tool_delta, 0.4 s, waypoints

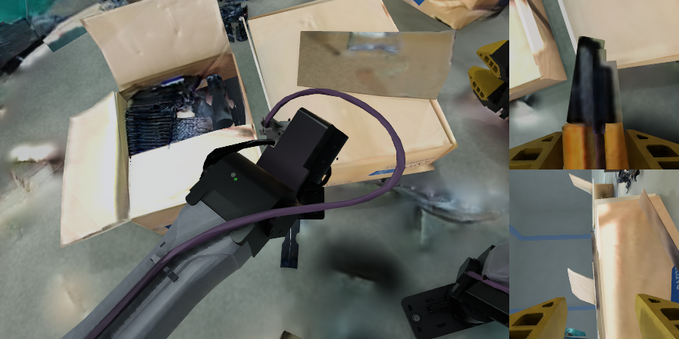R 282 561 420, -62 4 78, 5 100 -1, 46. L -46 529 203, 2 91 42, 100 1 -6, 40. Camera 720, -17 90 41, 98 19 0

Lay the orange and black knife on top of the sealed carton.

R500500500500500500501 L582524538503499494460
